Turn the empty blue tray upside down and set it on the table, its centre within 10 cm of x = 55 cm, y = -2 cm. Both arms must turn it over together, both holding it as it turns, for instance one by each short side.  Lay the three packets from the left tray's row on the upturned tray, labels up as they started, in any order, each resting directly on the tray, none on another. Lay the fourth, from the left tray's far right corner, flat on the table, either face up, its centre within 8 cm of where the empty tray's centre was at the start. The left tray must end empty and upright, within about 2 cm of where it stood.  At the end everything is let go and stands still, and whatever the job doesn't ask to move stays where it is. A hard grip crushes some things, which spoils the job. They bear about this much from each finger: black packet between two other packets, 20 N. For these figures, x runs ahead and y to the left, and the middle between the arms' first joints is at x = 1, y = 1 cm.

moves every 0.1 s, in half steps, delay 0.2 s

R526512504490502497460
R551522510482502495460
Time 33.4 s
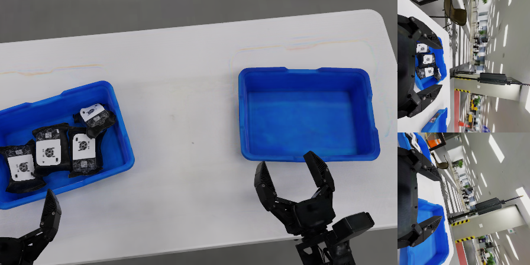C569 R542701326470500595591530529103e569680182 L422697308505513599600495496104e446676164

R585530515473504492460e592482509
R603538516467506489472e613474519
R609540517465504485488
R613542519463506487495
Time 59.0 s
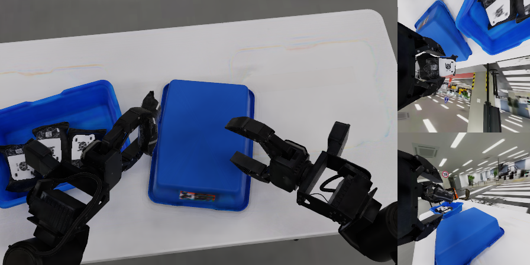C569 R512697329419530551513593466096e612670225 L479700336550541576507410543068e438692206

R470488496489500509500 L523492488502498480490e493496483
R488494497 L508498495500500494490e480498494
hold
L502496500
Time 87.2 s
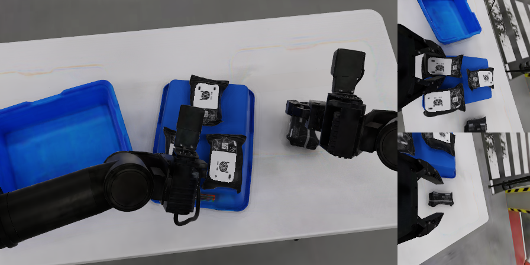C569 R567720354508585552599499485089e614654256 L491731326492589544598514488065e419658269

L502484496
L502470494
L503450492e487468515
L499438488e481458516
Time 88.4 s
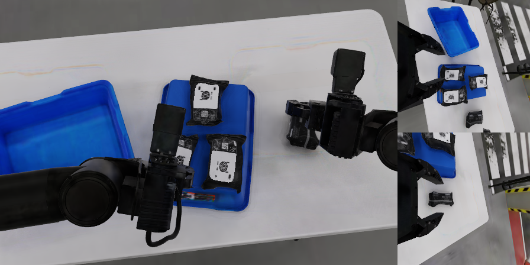C569 R567720354508585552599499485089e614654256 L483707315492589544598515488075e405641270

hold
hold
hold
hold
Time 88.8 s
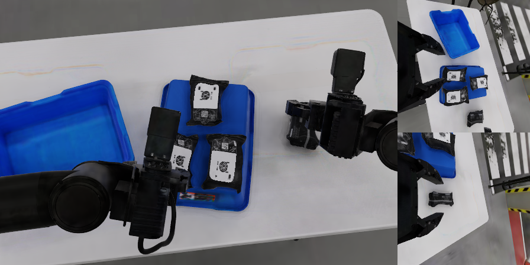C569 R567720354508585552599499485089e614654256 L481705314492589544598515488075e403639269

hold
hold
hold
hold
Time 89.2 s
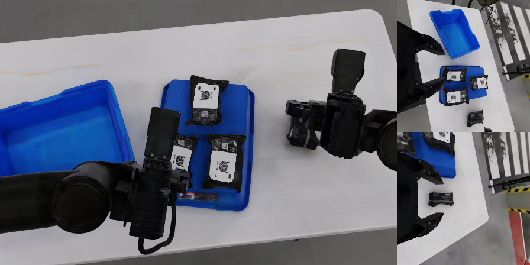C569 R567720354508585552599499485089e614654256 L481705313492589544598515488075e403640269

hold
hold
hold
hold
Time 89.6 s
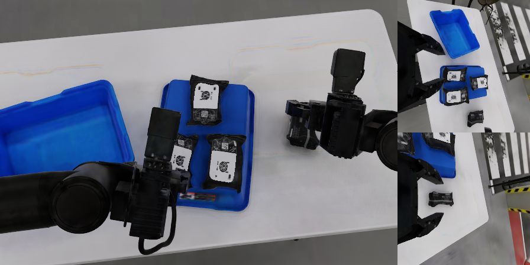C569 R567720354508585552599499485089e614654256 L481705313492589544598515488075e403640269

hold
hold
hold
hold
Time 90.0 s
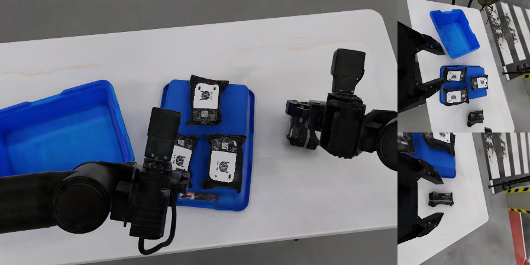C569 R567720354508585552599499485089e614654256 L481705313492589544598515488075e403640269

done
